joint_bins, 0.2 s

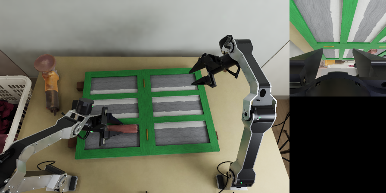R joints 2 129 120 -83 -46 -93, 428 -211 153, -4 70 -71, -100 -5 0, 60. L joints -20 85 33 -6 48 51, 215 116 70, 4 -82 -57, 100 4 1, 38. Camera -1 15 810, 45 -1 -89, 0 -100 1

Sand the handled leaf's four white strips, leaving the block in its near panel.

128 128 128 128 128 128 175 137 125 127 117 133 140 0
